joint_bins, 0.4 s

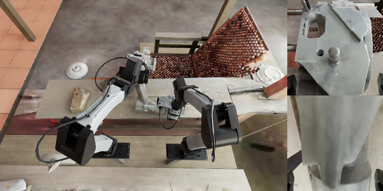R joints 10 84 42 -45 -14 -72, 215 -119 33, 1 25 -97, 99 -12 -2, 91. L joints -26 73 56 -22 -15 -12, 359 74 212, 78 -9 -62, -12 -99 0, 93. Camera -123 33 845, 48 0 -88, 2 -100 1

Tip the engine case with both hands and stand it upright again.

128 128 128 128 128 128 234 129 128 128 128 130 129 245
